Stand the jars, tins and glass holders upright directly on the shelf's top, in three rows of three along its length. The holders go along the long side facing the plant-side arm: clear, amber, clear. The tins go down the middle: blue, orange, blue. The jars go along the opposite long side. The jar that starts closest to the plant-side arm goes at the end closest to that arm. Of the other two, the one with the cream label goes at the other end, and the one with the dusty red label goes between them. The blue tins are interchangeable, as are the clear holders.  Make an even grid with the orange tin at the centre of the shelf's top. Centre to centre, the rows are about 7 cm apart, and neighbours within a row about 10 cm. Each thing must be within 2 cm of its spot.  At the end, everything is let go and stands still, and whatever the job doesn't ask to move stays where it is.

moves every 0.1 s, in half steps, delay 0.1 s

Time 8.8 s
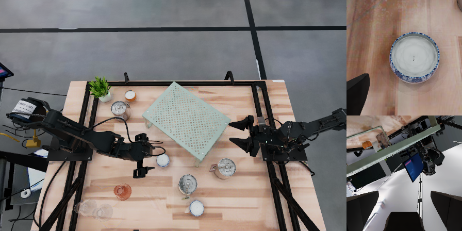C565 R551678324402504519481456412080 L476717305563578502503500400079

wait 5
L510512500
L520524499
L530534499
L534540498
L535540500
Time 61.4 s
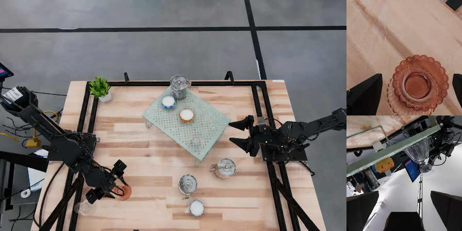C565 R551678324402504519481456412080 L443715271548577459436500423052

L500500500500502500460
L498502500500500502463
L498502500500500500463
L500502500500500500463
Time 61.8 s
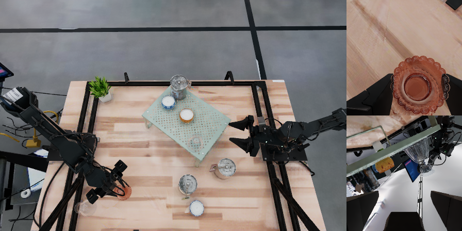C565 R551678324402504519481456412080 L443715271548577458435500424039

L500482502
L501462504
L515442516500494500490
L527432528500490500490
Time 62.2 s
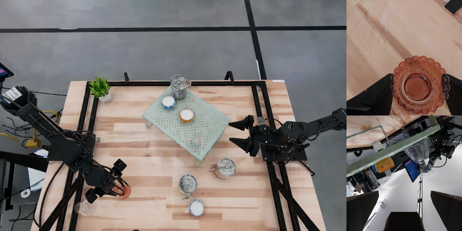C565 R551678324402504519481456412080 L443711272548578459436500423039

L544424546500484498490
L554422556500480498490
L557424564500476498490
L559424563500474500490
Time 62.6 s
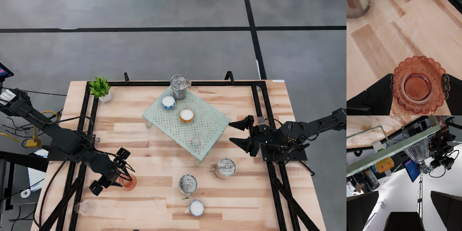C565 R551678324402504519481456412080 L452696281553577465445500416039

L557430562500468500490
L556432560498464500490
L551446554498466498490
L547456551500470498490
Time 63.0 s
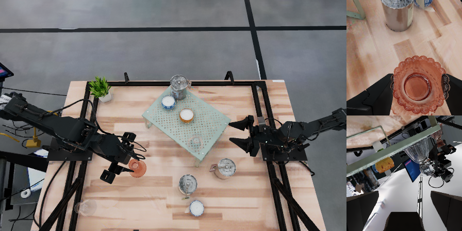C565 R551678324402504519481456412080 L464683293559577477465499406039

L539470542500476500490
L542474546500478500490
L547476551500480500490
L551474552500480500490
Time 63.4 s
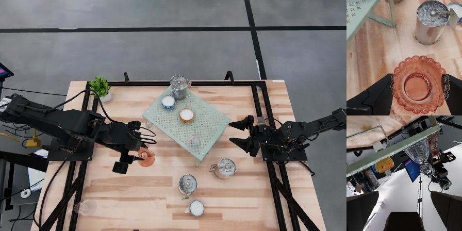C565 R551678324402504519481456412080 L474676303563577489483500401039

L529484532500488500490
L529486532500490498490
L541486540500488500490
L551480554500484500490
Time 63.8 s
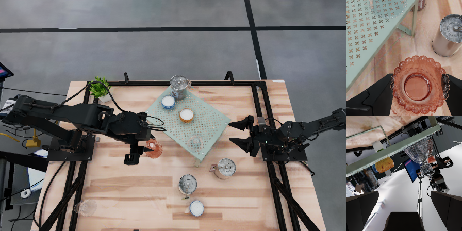C565 R551678324402504519481456412080 L480674310563577494491500400039

L531488531500492500490
L531492531500492498490
L541490542500490498490
L547488551500488500490
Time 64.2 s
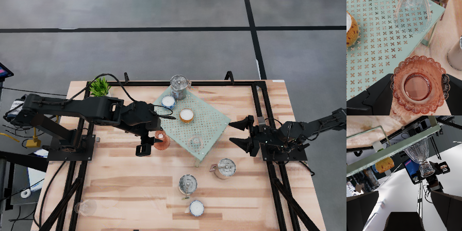C565 R551678324402504519481456412080 L488672317563577499499499400039

L531490531500492500490
L524496524500494500490
L524500522500494500490
L525500526
